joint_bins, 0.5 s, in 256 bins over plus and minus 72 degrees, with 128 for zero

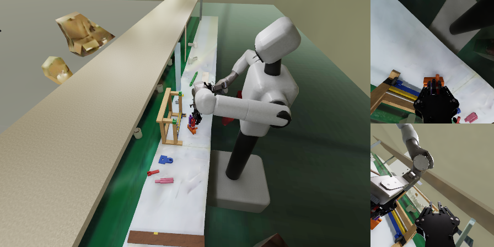R joints 2 77 -55 -107 -23 -38 -61, 358 -201 251, 67 62 40, 24 -69 68, 19. L joints -98 3 117 -89 -23 28 -61, 350 -47 70, 1 1 -100, -64 77 1, 23. Camera 303 798 906, 10 -70 -71, -99 -15 0

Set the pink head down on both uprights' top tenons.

128 128 128 128 128 128 128 71 122 141 125 105 126 129 129 129
